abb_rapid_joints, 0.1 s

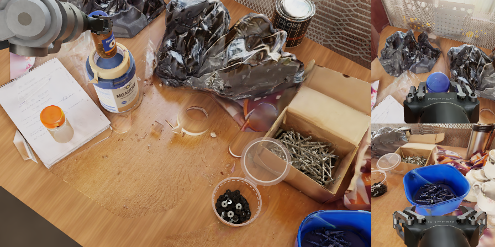R joints -121 74 72 135 20 -33 -37, 292 -353 138, 77 19 -60, 24 -97 0, 102. L joints 117 5 -82 -118 -136 25 -65, 527 425 307, 65 24 -72, 34 -94 0, 50. Camera 122 -78 953, 39 26 -88, 55 -84 0
T_ROB_R: MoveAbsJ [-121.1,73.7,71.9,134.5,19.5,-33.3,-37.3], vmax, fine, tool0;
T_ROB_R: g_MoveTo 101.8;
T_ROB_L: MoveAbsJ [116.7,5.5,-81.7,-118.2,-136.0,25.5,-65.0], vmax, fine, tool0;
T_ROB_L: g_MoveTo 50.4;

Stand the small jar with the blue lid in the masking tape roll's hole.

T_ROB_L: MoveAbsJ [119.1,5.4,-79.9,-118.4,-133.3,23.1,-62.7], vmax, fine, tool0;
T_ROB_L: g_MoveTo 8.6;
